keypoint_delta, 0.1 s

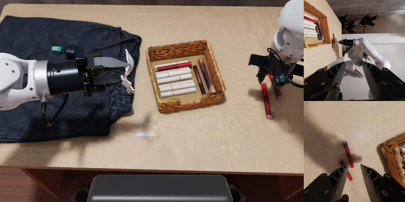R 302 762 474, -3 100 4, -96 -4 28, 27. L -60 577 385, 99 8 14, 8 -100 1, 38. Camera 851, -1 88 48, 100 1 0

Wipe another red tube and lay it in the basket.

R510509499507500500496501491 L500500500497539500503462500
